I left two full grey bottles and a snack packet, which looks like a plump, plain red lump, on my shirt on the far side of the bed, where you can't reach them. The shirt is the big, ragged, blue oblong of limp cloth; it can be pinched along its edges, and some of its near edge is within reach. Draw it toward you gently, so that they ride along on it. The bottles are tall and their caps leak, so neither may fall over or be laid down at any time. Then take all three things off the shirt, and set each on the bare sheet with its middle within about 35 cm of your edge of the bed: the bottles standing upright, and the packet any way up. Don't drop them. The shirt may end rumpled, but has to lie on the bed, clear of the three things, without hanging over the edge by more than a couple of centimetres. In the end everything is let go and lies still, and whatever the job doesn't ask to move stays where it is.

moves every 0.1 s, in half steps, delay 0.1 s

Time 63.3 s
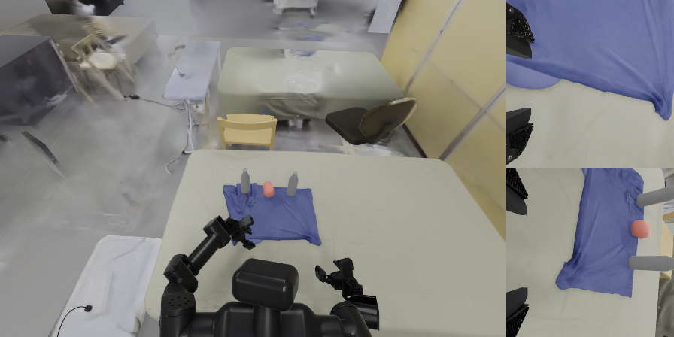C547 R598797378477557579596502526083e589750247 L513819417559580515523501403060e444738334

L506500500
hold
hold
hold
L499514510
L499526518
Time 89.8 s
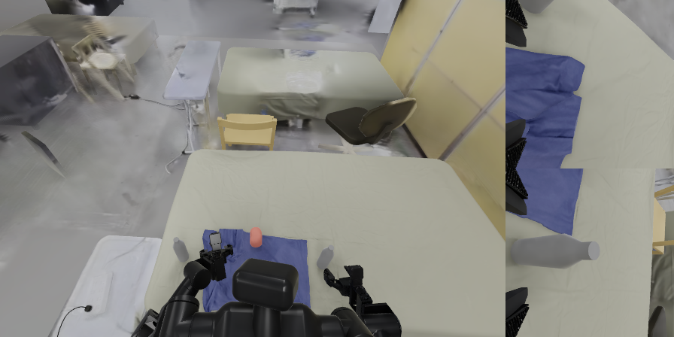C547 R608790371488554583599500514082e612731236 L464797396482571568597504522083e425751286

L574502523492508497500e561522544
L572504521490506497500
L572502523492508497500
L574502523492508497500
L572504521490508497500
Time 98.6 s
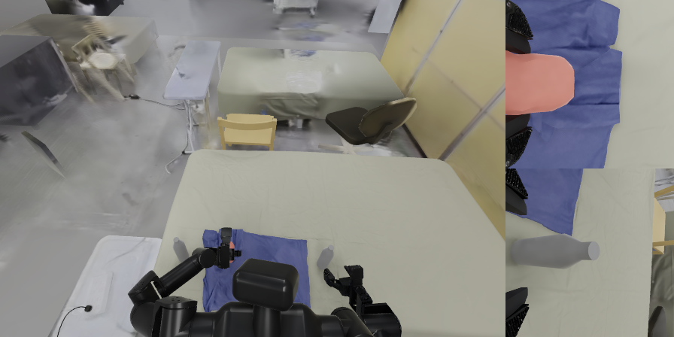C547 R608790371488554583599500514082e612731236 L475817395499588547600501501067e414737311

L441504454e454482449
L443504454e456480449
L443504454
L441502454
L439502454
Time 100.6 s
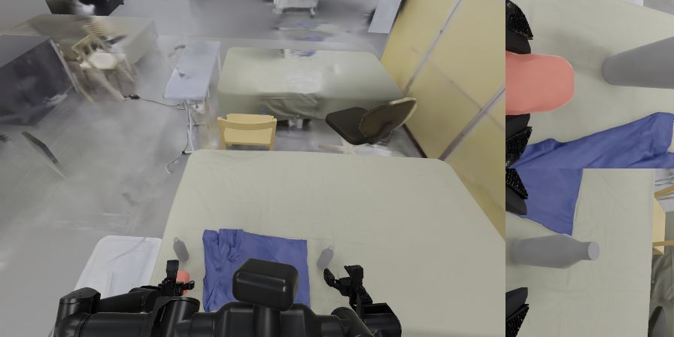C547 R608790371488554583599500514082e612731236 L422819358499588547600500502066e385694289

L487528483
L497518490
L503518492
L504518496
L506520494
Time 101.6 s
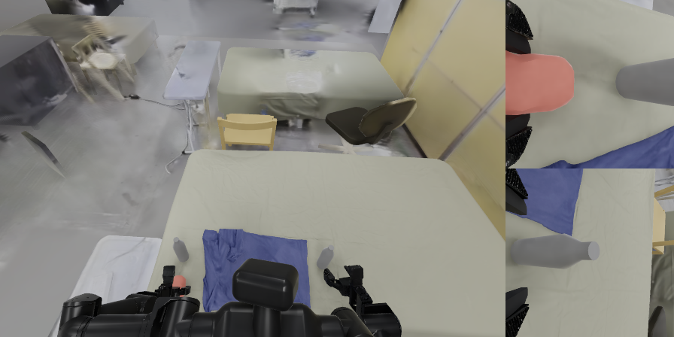C547 R608790371488554583599500514082e612731236 L418827355498588547600501502066e386698287

L510506495
L508506495
L508506495
L508506495
L506504498
L504502498
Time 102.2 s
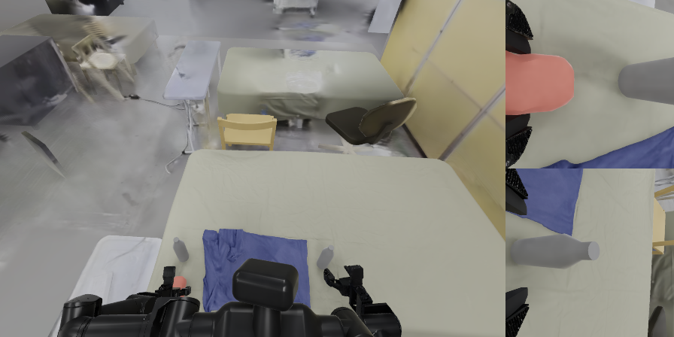C547 R608790371488554583599500514082e612731236 L418827355499588547600500502066e386699287

hold
hold
L502502500500500500517
L500502500500500500517
L500500500500500500514
L498500500500500502508
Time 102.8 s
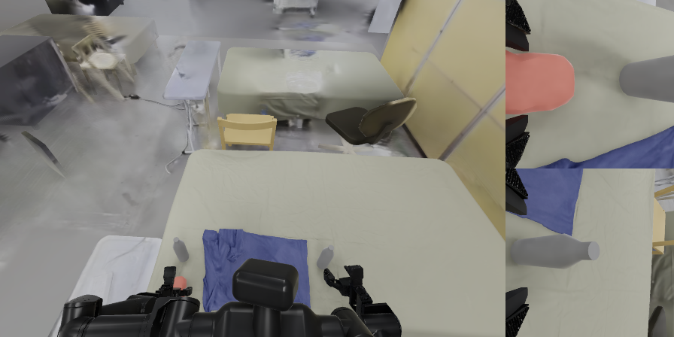C547 R608790371488554583599500514082e612731236 L419828354499588547600500502078e386700287

hold
hold
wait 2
L501484492
L501470484
L492448472
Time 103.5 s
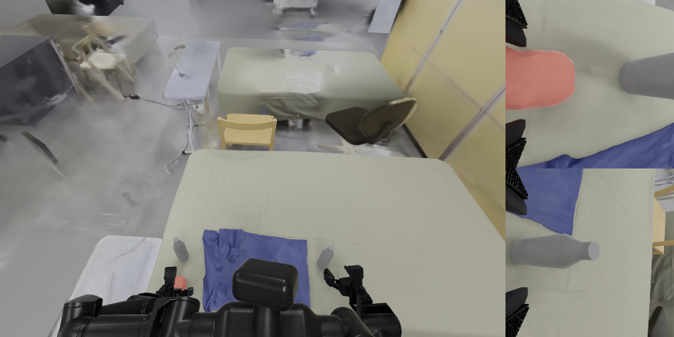C547 R608790371488554583599500514082e612731236 L420825353499588547600499502083e386695288

L489434465
L491430461
L491432459
L492446467
L490460475
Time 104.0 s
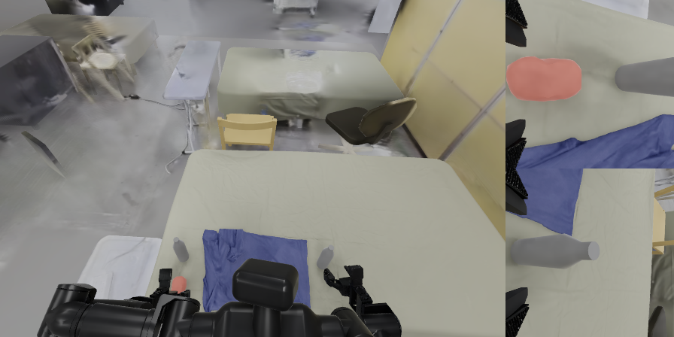C547 R608790371488554583599500514082e612731236 L420811346499588547600499502083e385680291

L491480487
L490492495
L492496499
L492496501
L492496501
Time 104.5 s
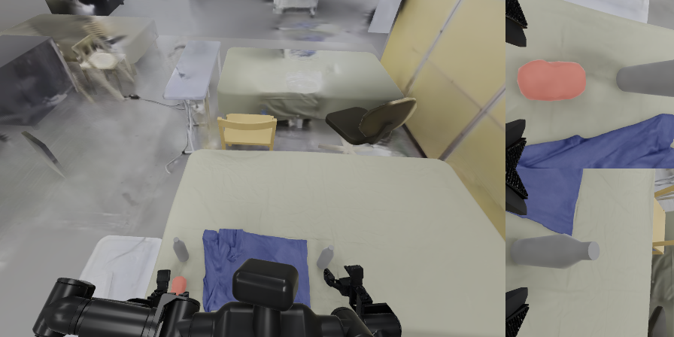C547 R608790371488554583599500514082e612731236 L420807343499588547600500502083e386674293

L492496501
L496498500
hold
hold
hold
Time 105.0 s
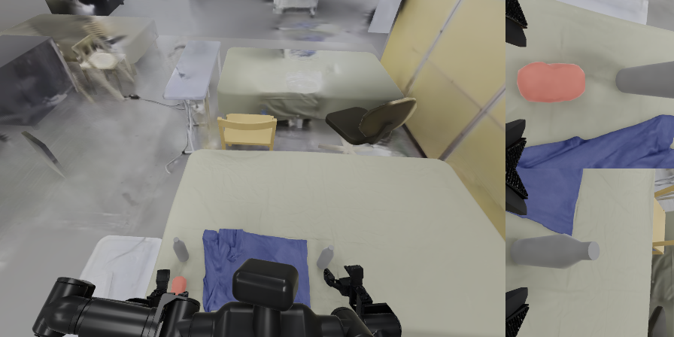C547 R608790371488554583599500514082e612731236 L419807343499588547600500502083e386674293

hold
hold
hold
hold
hold
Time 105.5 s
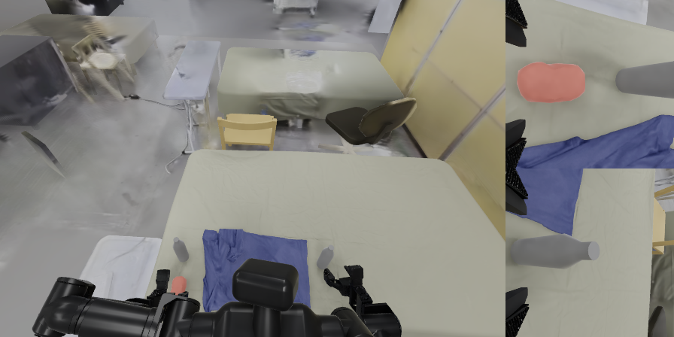C547 R608790371488554583599500514082e612731236 L419807343499588547600501502083e386674293

hold
hold
hold
hold
hold
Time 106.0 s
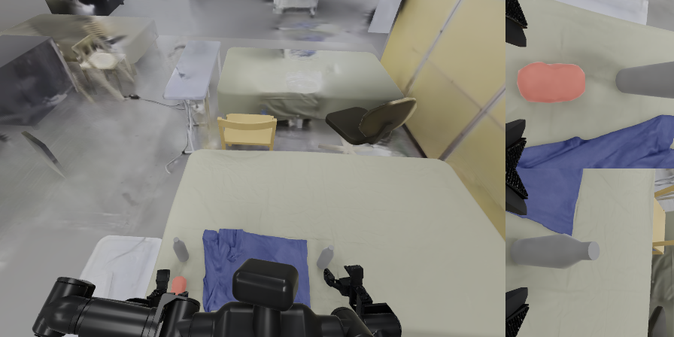C547 R608790371488554583599500514082e612731236 L419807343498588547600501502083e386674293

done
